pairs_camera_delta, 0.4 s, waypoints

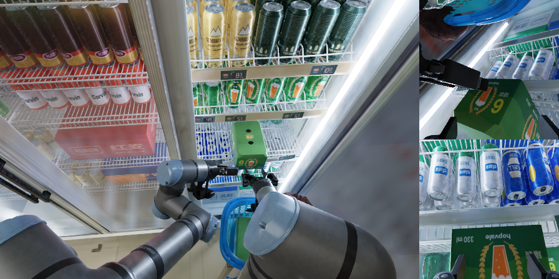R 192 137 948, -8 -38 92, -100 1 -8, 69. L 76 116 875, 65 6 76, -76 -5 65, 87. Camera 890, 0 -60 -80

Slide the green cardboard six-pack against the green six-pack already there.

R: position x=-4 y=+5 z=+6 rotation rx=+0.2 ry=+0.7 rz=-1.2 grip=+1 | L: position x=-4 y=+3 z=-2 rotation rx=-0.1 ry=-0.2 rz=+1.0
